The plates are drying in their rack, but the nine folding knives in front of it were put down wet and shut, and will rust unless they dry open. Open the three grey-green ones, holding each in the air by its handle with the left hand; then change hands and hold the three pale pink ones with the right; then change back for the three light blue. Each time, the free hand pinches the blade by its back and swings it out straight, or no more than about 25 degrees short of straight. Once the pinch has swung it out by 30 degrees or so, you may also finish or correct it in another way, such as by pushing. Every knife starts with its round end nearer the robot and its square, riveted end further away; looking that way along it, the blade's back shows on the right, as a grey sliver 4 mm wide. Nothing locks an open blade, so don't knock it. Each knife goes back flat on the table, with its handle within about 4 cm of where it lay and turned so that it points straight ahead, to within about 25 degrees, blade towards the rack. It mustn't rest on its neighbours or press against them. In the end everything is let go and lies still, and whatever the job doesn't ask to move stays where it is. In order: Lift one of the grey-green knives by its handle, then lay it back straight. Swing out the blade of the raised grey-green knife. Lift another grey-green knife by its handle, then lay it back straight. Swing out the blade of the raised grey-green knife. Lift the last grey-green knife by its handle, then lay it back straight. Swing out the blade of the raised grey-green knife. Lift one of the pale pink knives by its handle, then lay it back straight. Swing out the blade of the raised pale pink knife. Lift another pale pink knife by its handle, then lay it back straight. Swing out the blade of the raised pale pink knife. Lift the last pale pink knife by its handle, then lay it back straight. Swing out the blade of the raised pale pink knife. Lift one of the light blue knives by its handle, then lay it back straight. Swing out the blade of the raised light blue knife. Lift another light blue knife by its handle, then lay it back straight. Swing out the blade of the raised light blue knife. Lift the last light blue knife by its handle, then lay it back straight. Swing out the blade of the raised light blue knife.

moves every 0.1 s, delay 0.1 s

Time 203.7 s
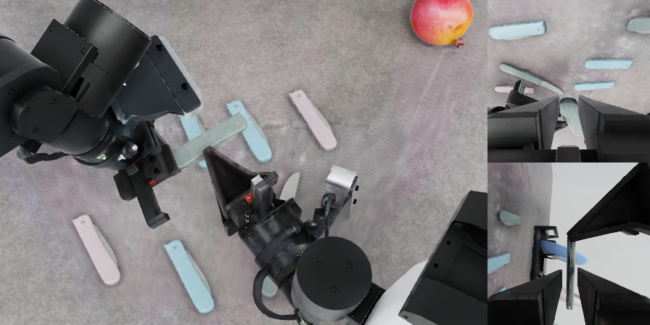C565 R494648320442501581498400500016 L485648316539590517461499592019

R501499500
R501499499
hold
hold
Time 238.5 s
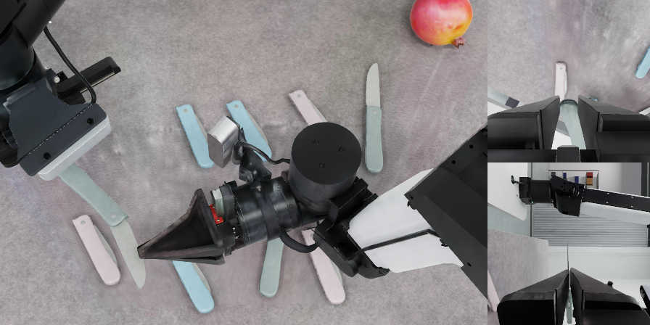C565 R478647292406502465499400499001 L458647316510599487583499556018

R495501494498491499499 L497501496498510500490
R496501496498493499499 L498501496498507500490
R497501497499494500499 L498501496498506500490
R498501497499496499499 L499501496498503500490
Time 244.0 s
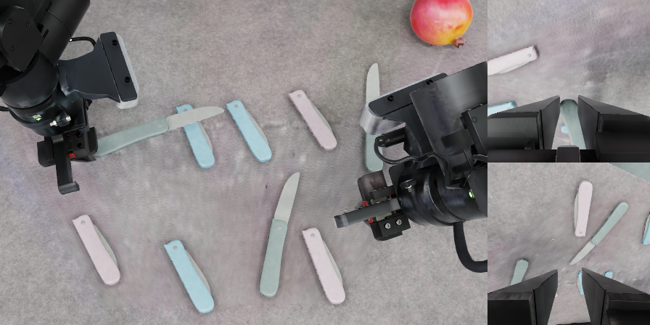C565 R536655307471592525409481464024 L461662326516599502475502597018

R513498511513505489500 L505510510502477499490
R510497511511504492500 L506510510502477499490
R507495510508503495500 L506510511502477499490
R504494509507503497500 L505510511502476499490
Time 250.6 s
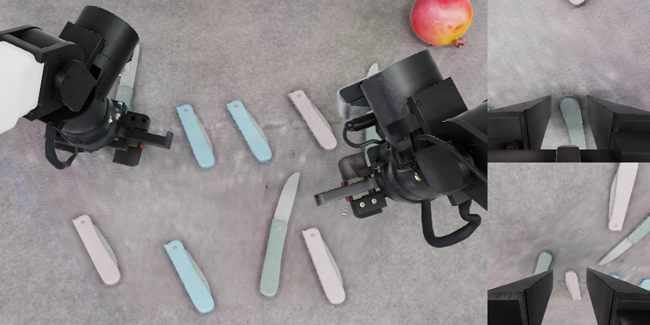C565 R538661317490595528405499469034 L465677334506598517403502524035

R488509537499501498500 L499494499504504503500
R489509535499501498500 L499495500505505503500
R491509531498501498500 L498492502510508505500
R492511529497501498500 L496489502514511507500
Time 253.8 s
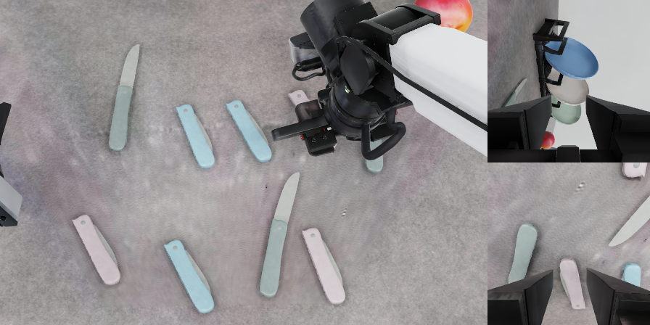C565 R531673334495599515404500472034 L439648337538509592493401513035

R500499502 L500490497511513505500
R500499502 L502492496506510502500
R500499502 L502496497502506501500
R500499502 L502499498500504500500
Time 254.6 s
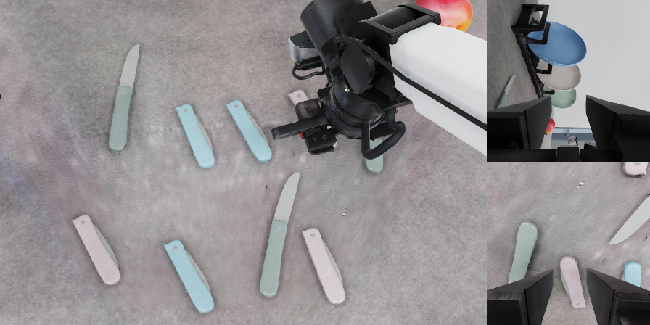C565 R531672335496599516404500472034 L438644337551501586499400501035

L501501498
L501501498
L501501498
hold
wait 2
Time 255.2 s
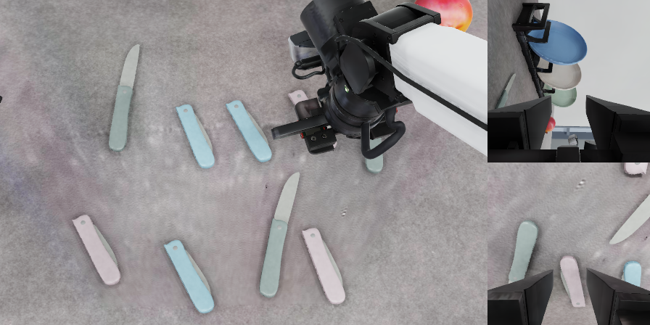C565 R531672335496599516404500472034 L438645336551501586499400502035

R500503500
R500505500
R500510499
R501514498
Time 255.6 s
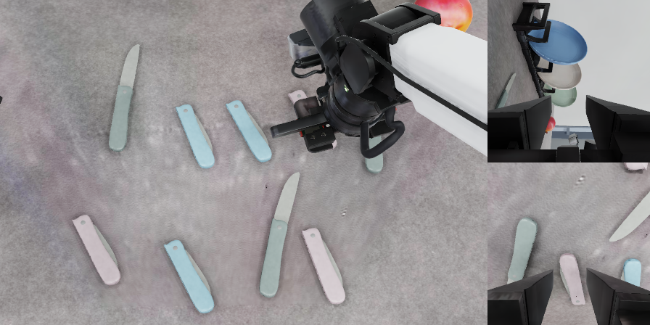C565 R530673336495598517404500472034 L438645336551501586499400502035

R501514498
R501509498
R501508498
R501510498
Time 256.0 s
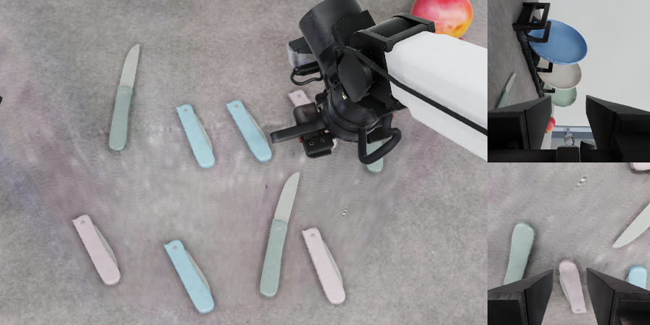C565 R531676336495598517404500472034 L438645336551501586499400502035

R501510498
R501509498
R501508498
R501507497
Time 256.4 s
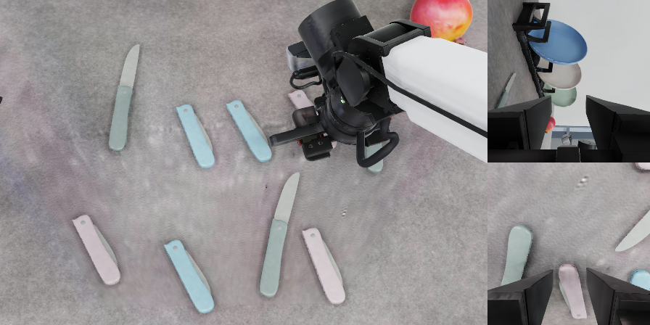C565 R530678336495598517404500472034 L438645336551501586499400502035

R501505497
R501504498
R501504498
R501504497
R501504498
R501503498
R501503497
R501503497
R501503497
R502503497
R501503497
R501503498
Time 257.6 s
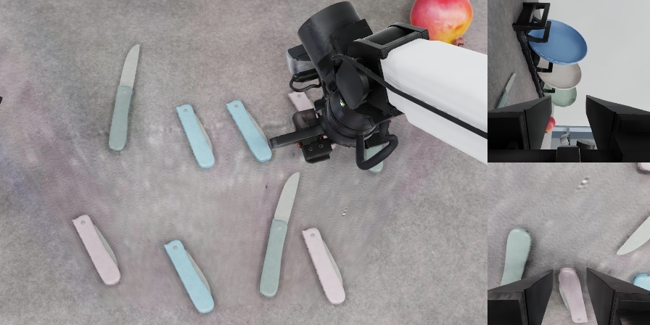C565 R531679335495598517404500472034 L438645336551501586499400502035

R501503498
R501502499
R501502499
R501502498
R501502498
R501502498
R501502498
R501502499
R501502499
R501502499
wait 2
R500501499500500500466 L500500500500500500483
R500501499500500500466 L500500500500500500483
R500501500500500500480 L500500500500500500490
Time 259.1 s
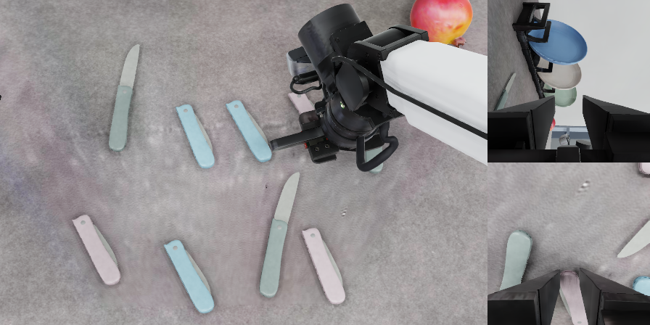C565 R531679335495599516404500472019 L438645336551501586499400502024

R500500500500500500481
R500500500500500501481
R500501500500500500481
hold
R500496500
R500492500
R500491499500495500490
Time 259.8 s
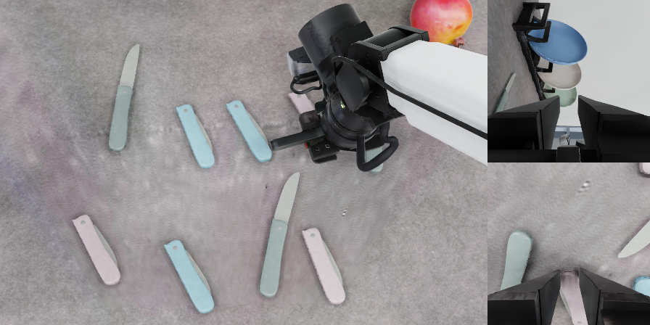C565 R531679335495599516404500472019 L438645336551501586499400502018

R499491499500491501490
R498490498500484501490
R498488497500480501490
R497485495500477501490
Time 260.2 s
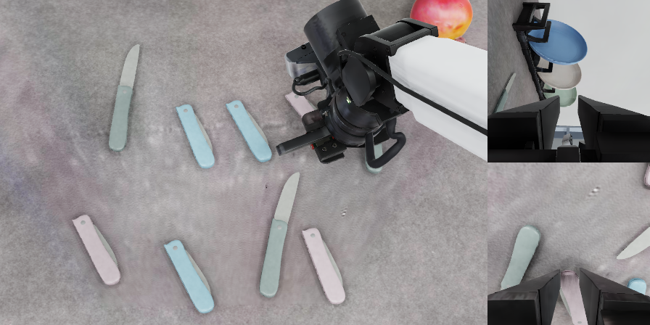C565 R531676334494599515409501459019 L438645336551501586499400502018

R497483494500476500490
R496483493500476500490
R496483493500477501490
R496484492499477501490 L505500498500504500500
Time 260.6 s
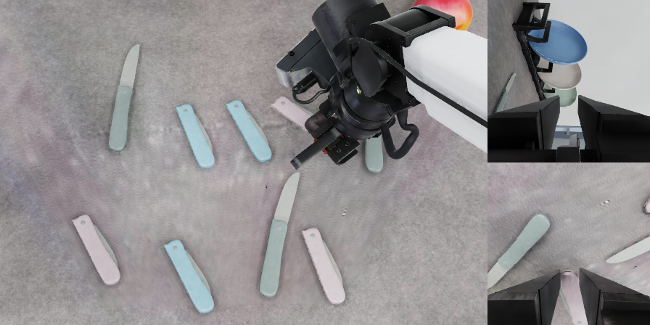C565 R531671332490599513424501434019 L438645336551501586499400502018

R496483492499476501490 L510500496500509500500
R496484492499476502490 L521502492500515500500
R496484491500476502490 L529503488500519500500
R496485491500477502490 L536502485500520500500
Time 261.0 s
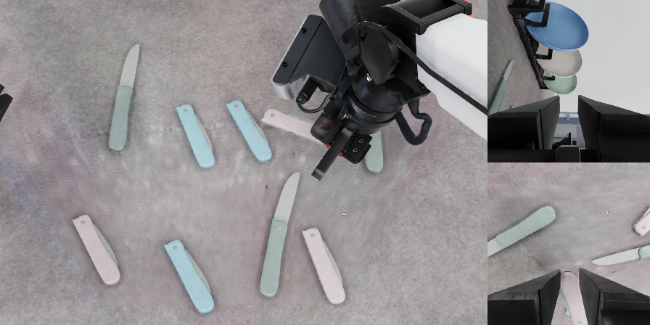C565 R531665330487599509447501415019 L443645335562501578499400503018

R495485491499479501490 L538500484501519500500
R495488493499484501490 L528501489501513500500
R495489491499484502490 L527501489501513500500
R495488490499482502490 L532501487501515500500
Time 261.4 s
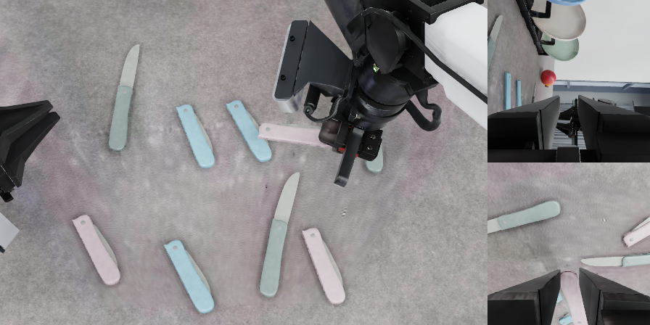C565 R530661328485599506468501405019 L456646330578501563499400503018

R495489492499485502490 L527501488501513500500
R495489491499485502490 L527501489501513500500
R495488489498482502490 L532501487501515500500
R494489491498485502490 L526501488501512500500
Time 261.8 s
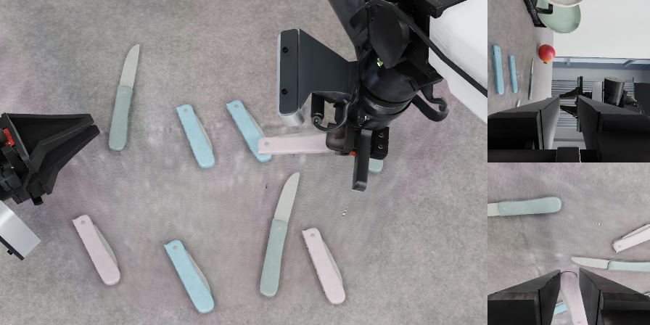C565 R530658326485599503487501401019 L467646326588500547499400502018

R494489490499484502490 L526501488500513500500
R495489488499482502490 L532501487500515500500
R495490489498485502490 L527503488500513500500
R494490488498485502490 L526504488500513500500
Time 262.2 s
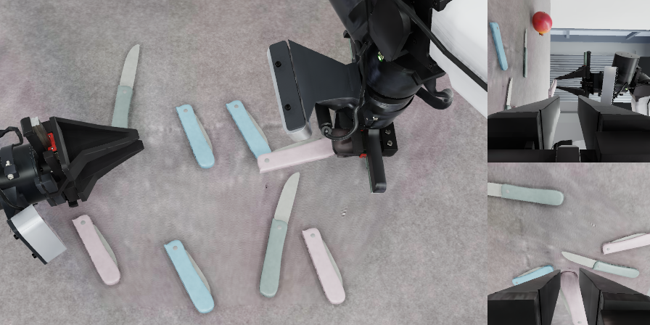C565 R529654324485599500507501400019 L479646321595499530499400502018

R494490487498483502490 L531502487500515500500
R495491488498485503490 L526501488500513500500
R495491487498484503490 L526503487499513500500
R494491485498482502490 L531504486499515500500
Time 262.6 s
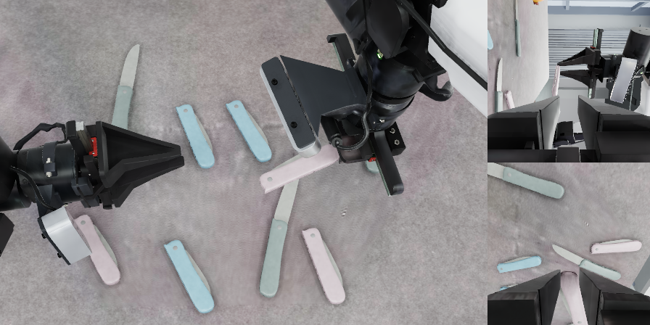C565 R529652321485599496526500403019 L489646317599499513498400501018

R494492487498486502490 L526503487499512500500
R494493486498485502490 L525503487499513500500
R495493485498483502490 L529503487499515500500
R495494486498485502490 L525504487499513501500
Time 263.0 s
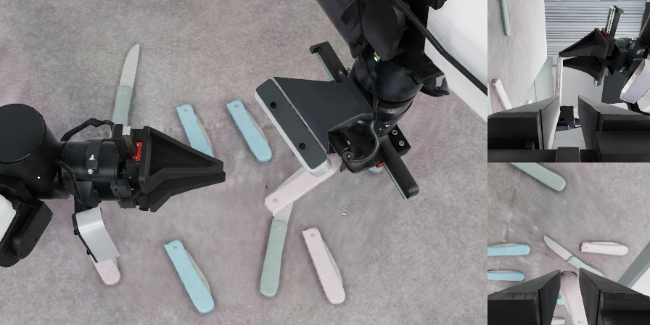C565 R528650317486599493544499410019 L500646312600498494498400501018

R495495487498486502490 L521504488499512501500
R496496487498486502490 L520504490499512501500
R496496488498486502490 L518504490499512501500
R497497490498490502490 L511504493499508501500
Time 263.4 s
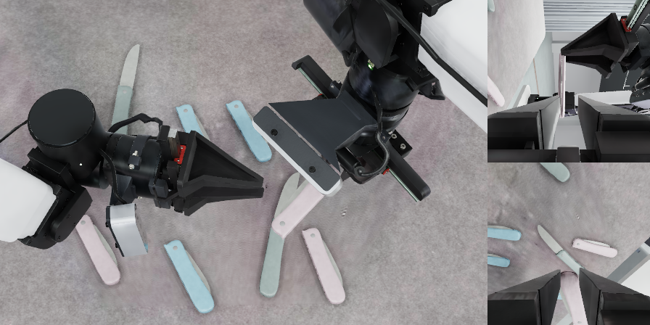C565 R527649314488599490560500420019 L509646308598498478498400502018

R497498491497491501490 L509503494499508500500
R497498491497491501490 L509503494499508500500
R498498491498491501490 L509502494499508500500
R498498492498492501490 L508502494500507501500
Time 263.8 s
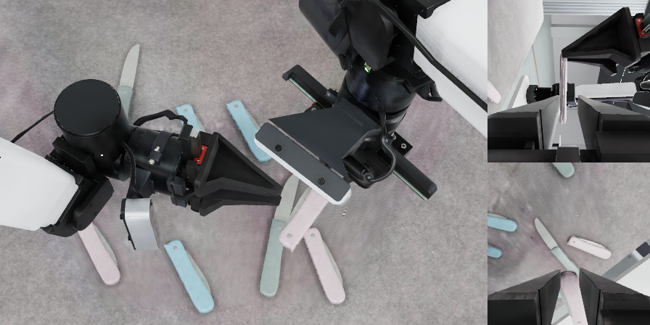C565 R526649312489599488569499428019 L513646307595497468498400502018

R498498493498495501490 L505503496499505501500
R499498493498495501490 L505504496499505501500
R499498492498493501490 L506503496499506500500
R499498493497494501490 L506503495499506501500
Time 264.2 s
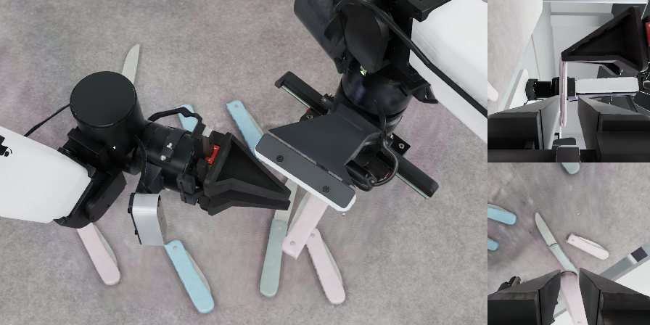C565 R526649312489599488575500433019 L515646305592498461498400502018

R499498493497496500490 L504503496499504501500
R499498494498497500490 L502503497
R499498495 L501502498
R499498495 L501503499
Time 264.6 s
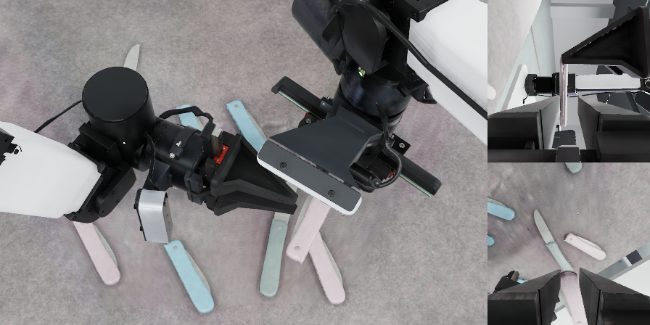C565 R526649311490599487578499437019 L516646304590498457499400502018

R499498495 L501503499
R500498495 L501503499
R500498496 L501503499
R500498496 L501503499
R500498495 L501502499
R500498495
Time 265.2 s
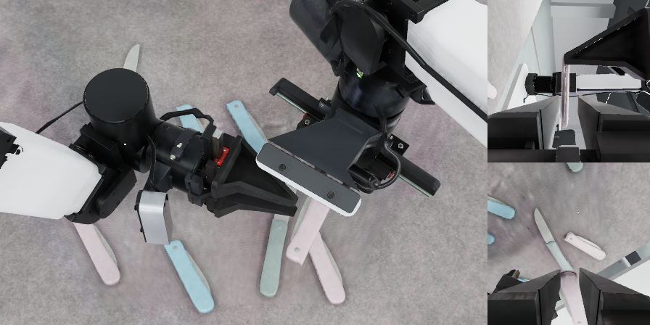C565 R526649311490599487578499438019 L516647304590498457499400503018

R500498496
R500498496
R500498495
R500498495
R500498496
R500498496
R500498495
R500498495
R500498496
R500498496
R500498495
R500498495
R500498496
R500498496
R500498495
R500498495
R500498496
R500498496 L502500500
R500498495 L503500499
R500498495 L504500498
R500498496 L505500498500501500500
R500498496 L504500499
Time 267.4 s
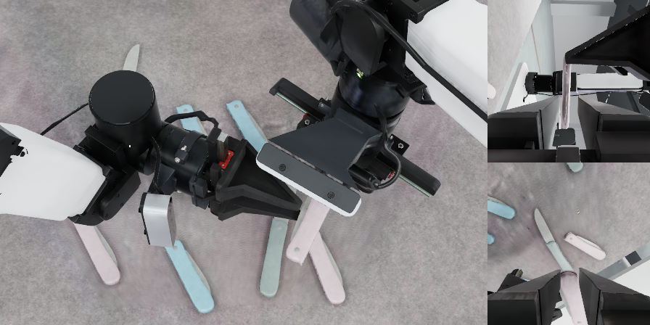C565 R526649311490599487578499438019 L517647303590498456499400503018

R500498495 L503500499
R500498495
R500498496
R500498496
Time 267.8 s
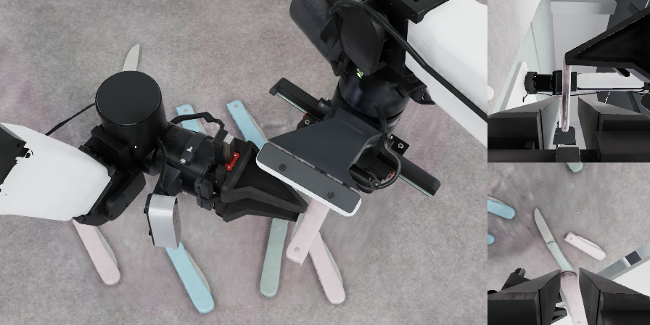C565 R526649311490599487578499438019 L518647302589498455499400503018

R500498495
R500498495
R500498496
R500498496
R500498495
R500498495
R500498496
R500498496
R500498495
R500498495
R500498496
R500498496
R500498495
R500498495
R500498496
R500498496
R500498495
R500498495
R500498496
R500498496
R500498495
R500498495
R500498496 L499501502
R500498496 L499502503
R500498495 L499502502
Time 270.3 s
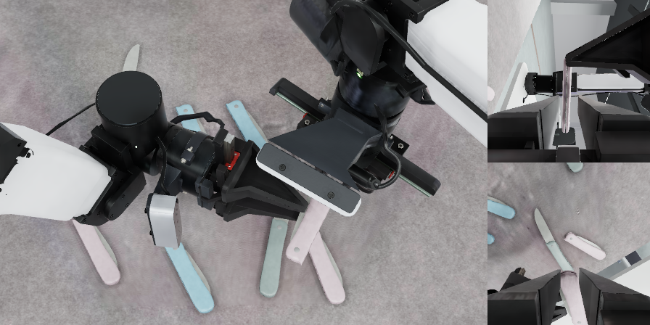C565 R526649311490599487578499438019 L518648303590498456499400503018

R500498495
R500498496
R500498496
R500498495
R500498495
R500498496
R500498496
R500498495
R500498495
R500498496
R500498496
R500498495
R500498495
R500498496
R500498496
R500498495
R500498495
R500498496
R500498496
R500498495
R500498495
R500498496
R500498496
R500498495
R500498495 L500500500500499500482
R500498496 L500500500500499500482
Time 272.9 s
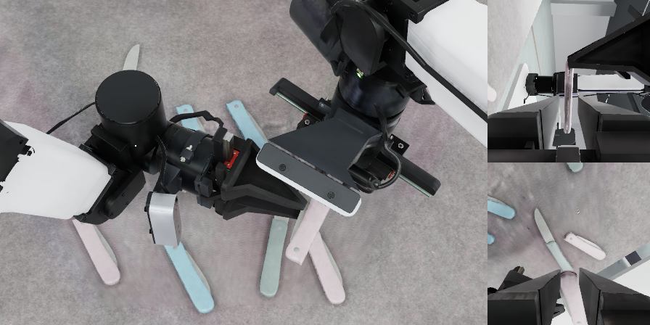C565 R526649311490599487578499438019 L518648304590498456499400503012

R500498496 L501499500501500500495
R500498496
R499498495
R499498495
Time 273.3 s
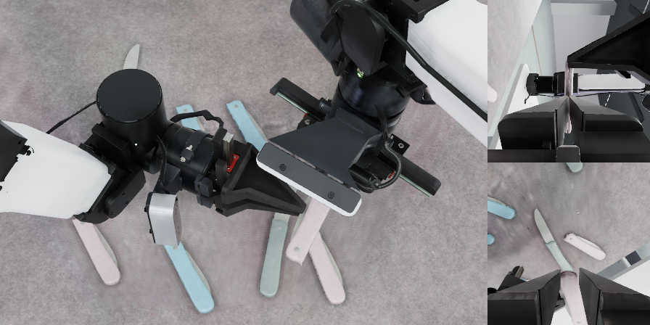C565 R526649311490599487578499438019 L518648304590498456499400502002

R500498496498502501490 L499499501499497500500
R502498496498505501490 L498499502499495500500
R504499496498510501490 L495499505499490500500
R505499497498515501490 L493499508499486500500
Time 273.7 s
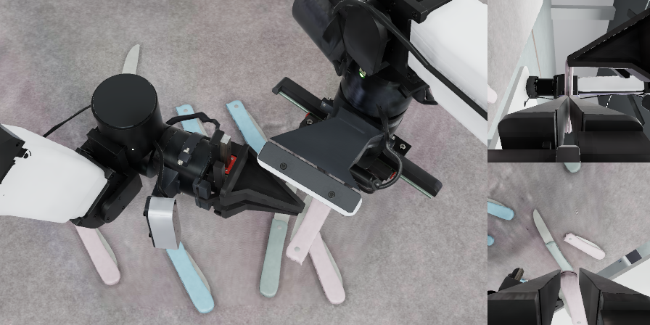C565 R526648311490599487576499435019 L518648304592498460499400502001

R506499497498519501490 L491499510500482500500
R507498496498521501490 L491498510500480500500
R506498496498522501490 L491498510500480500500
R505499496499522501490 L490498510500480500500
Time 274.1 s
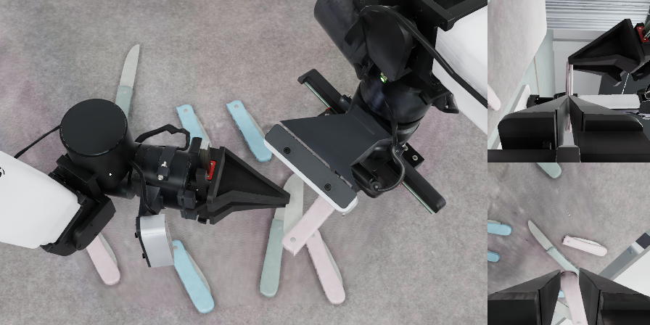C565 R529648310487599489559499420019 L514648307598499482499400503001

R504499495499522501490 L490499509500480500500
R504499495499522501490 L491498508501479500500
R503499495499523501490 L491498508501479500500
R502499494499523501490 L491498508501479500500
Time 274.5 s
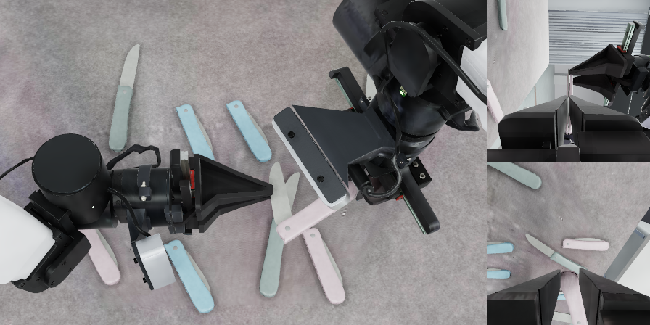C565 R531648309485599494536499407019 L510648309600500508500400504001

R501499494499523501490 L491498507501479500500
R500499494499523501490 L491497507501480500500
R498499494499523501490 L491497506501480500500
R497499493499523501490 L491497505502479500500
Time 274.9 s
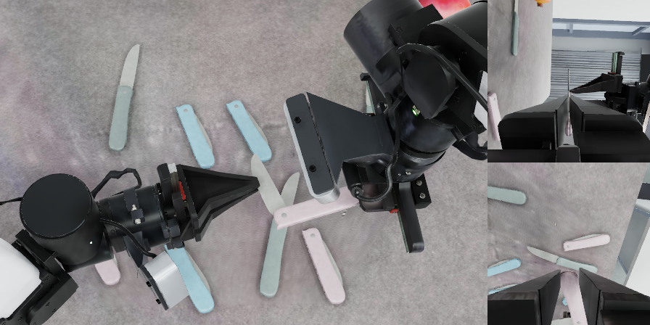C565 R533648307485599498509499400019 L507648311594501534500400504001

R496499493499523501490 L491497505502479499500
R495498493499523502490 L491496505502479499500
R494498493499523502490 L491496504502480500500
R492498493499523502490 L491496504502480500500
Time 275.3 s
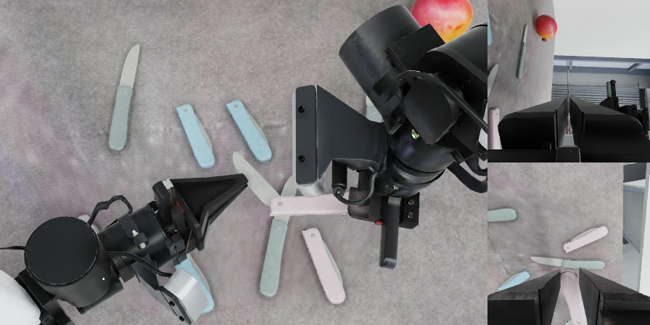C565 R532648305487599502481500402019 L504648312582502557500400504001

R491499494499522502490 L492496503502480500500
R491499494500521502490 L493496502501481500500
R492499496500515503490 L495496502501487500500
R492499497500513503490 L496497502501489500500
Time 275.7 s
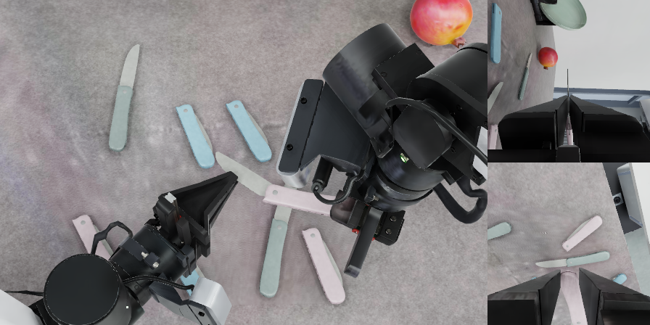C565 R531648302488599506457501410019 L501648313566503575500400504001

R491499497500514502490 L495497501501487500500
R492499497500512502490 L496497500501490499500
R494499498500509502490 L497497500501493499500
R496499499500505502490 L499497500501497499500
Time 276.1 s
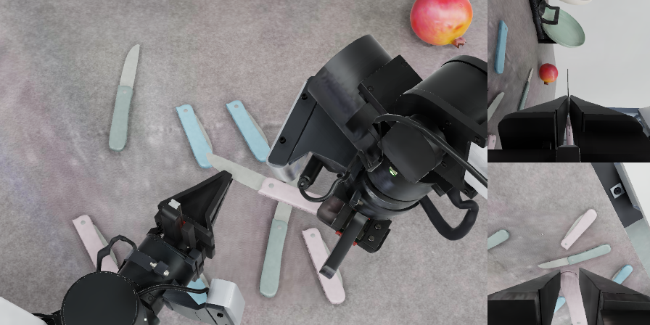C565 R529648301489599508445501417019 L500648313555503584500400503001

R497499500 L500497500
R497499500 L500497500
R497499500 L500497500
R498499501 L500497500
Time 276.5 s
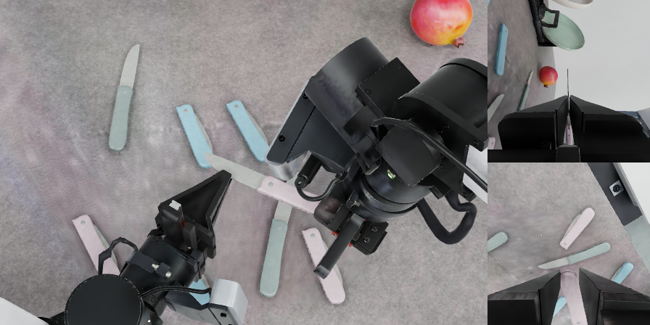C565 R528648301489599508442500418019 L500648314553503585500400503001

R498499501 L500497500
R498499501 L500497500
R497499501 L500497500
R497499500 L500498500
R497499500 L500498500
R498499501 L500498500
R498499501 L500498499
R498499501 L500498499
R498499500 L501498500
R498499500 L500498500
R498499500 L500498499
R497499500
R497499500
R498499501
R498499501
R498499500
R498499501
R498499501
R498499501
R498499501
R498499501 L501499500501500500526
L501499500501500500526
L500500501500500500517
